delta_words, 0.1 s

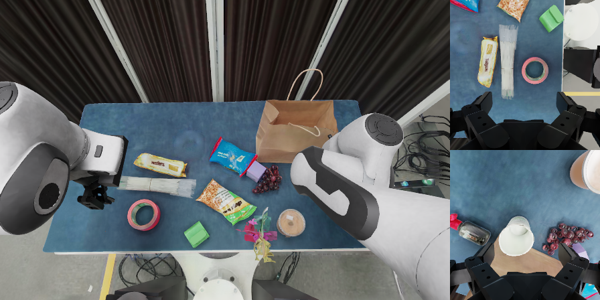R 268 707 250, -4 99 12, -90 2 -43, 85. L -270 546 167, 0 100 2, -4 2 -100, 85. Camera 869, -1 91 41, 100 1 0

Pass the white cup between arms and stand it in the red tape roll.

R right 3 down 24 away 18 cw 7 tipleft 1
